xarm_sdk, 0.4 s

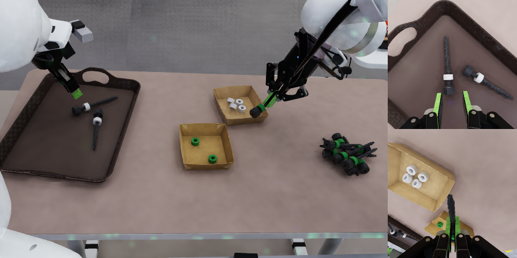R 505 -100 109, -6 41 -91, -76 -61 -23, 8. L 556 413 95, 19 -30 -93, -81 -59 2, 35. Camera -256 197 709, 73 -10 -67, -7 -99 8
right.set_servo_cartesian([505.0, -99.6, 108.6, -166.0, 20.4, -46.5])
right.set_gripper_position(78)
left.set_servo_cartesian([556.3, 413.4, 95.2, 178.5, -20.9, -53.3])
left.set_gripper_position(342)

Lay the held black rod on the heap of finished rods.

right.set_servo_cartesian([484.4, -158.0, 101.4, -169.2, 23.0, -48.8])
right.set_gripper_position(0)
left.set_servo_cartesian([557.7, 422.9, 92.1, 180.1, -20.1, -53.5])
left.set_gripper_position(340)
